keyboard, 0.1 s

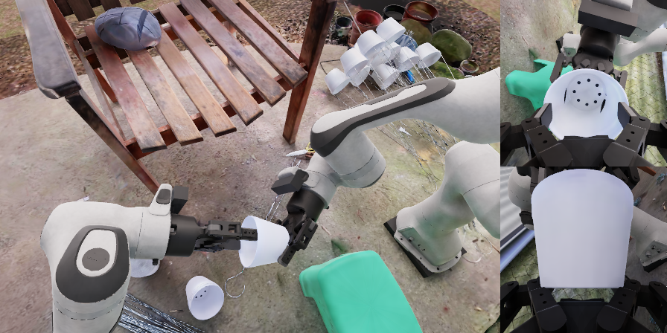R 55 597 107, -53 1 -85, -38 89 25, 60. L -10 562 134, 91 42 3, 42 -91 2, 78. Camera 969, 0 88 48, 100 0 0

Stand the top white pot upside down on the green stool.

L> a1 f1 x5
